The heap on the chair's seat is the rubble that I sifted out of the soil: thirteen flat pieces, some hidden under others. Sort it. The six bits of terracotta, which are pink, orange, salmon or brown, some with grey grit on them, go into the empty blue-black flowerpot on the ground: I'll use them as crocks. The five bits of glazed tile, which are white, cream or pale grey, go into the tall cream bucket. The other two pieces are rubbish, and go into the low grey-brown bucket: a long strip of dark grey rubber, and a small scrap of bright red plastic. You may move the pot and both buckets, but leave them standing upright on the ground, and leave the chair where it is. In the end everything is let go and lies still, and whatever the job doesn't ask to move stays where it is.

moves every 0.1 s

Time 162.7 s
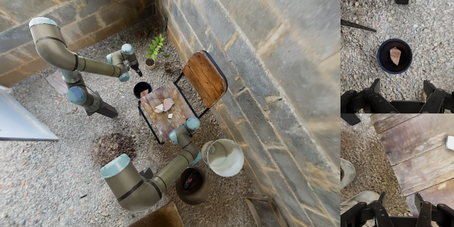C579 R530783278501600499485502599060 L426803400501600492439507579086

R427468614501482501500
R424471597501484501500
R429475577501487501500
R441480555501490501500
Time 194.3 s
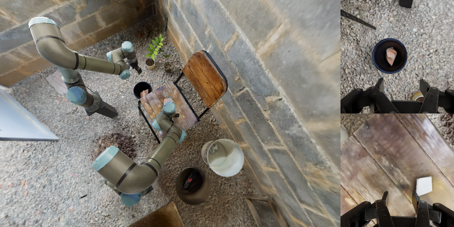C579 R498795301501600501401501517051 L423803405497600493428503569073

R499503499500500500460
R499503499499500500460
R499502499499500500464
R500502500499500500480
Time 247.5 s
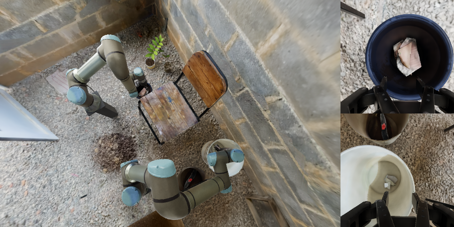C579 R592791229498600501431498572050 L436861389506599490449511585061

L532407527499495497500
L524402525499495497500
L515402522499495498500
L507406519499496498500
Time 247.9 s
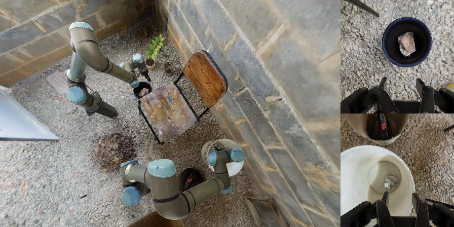C579 R592791229498600501431498572050 L444826398509599489444514582061

L500415515500497498500
L496428511500497498500
L495445506500498498500
L496466504
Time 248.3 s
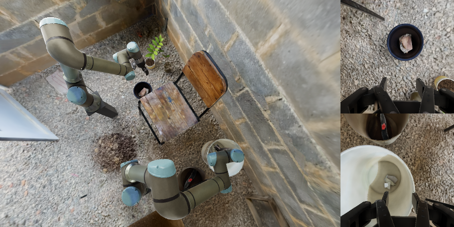C579 R592791229498600501431498572050 L443801402512599489442516580061

L498485501
L499497501
hold
hold
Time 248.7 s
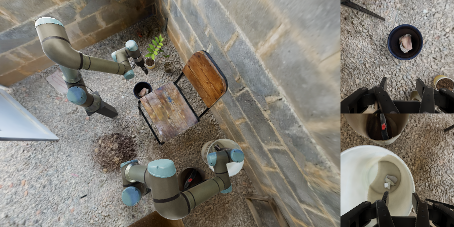C579 R592791229498600501431498572050 L442799402512599489442516580061

hold
hold
hold
hold
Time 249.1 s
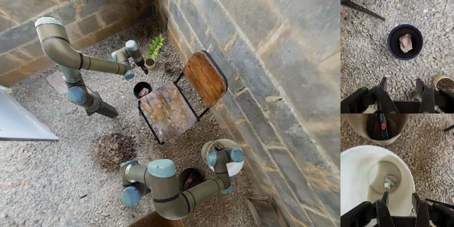C579 R592791229498600501431498572050 L443799402512599489442516580061

hold
hold
hold
hold
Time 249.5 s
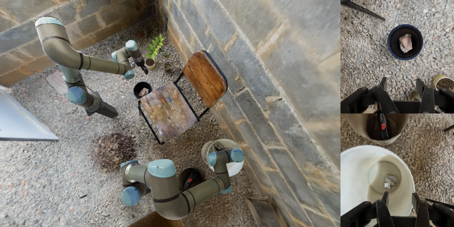C579 R592791229498600501431498572050 L443799402512599489442516580061

hold
hold
hold
hold
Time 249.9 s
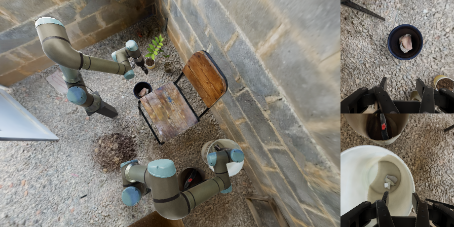C579 R592791229498600501431498572050 L443799402512599489442516580061

done
